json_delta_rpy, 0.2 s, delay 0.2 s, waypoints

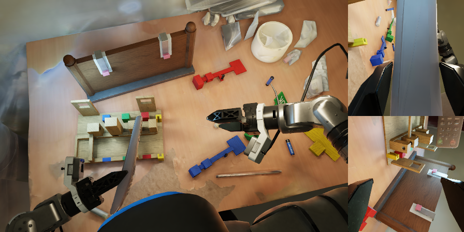R 223 -182 128, 42 76 -49, 16 47 87, 72. L 202 54 122, 11 -99 -1, -18 -3 98, 51. Camera 90 -14 687, 32 -14 -94, -40 -92 0

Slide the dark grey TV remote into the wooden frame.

{"right": {"position": {"x": 12.3, "y": 65.6, "z": 15.0}, "rotation": {"roll": 7.3, "pitch": -5.6, "yaw": 8.7}, "grip": 0.89}, "left": {"position": {"x": 15.8, "y": -28.7, "z": 8.0}, "rotation": {"roll": -13.0, "pitch": 2.8, "yaw": -4.6}, "grip": 0.12}}
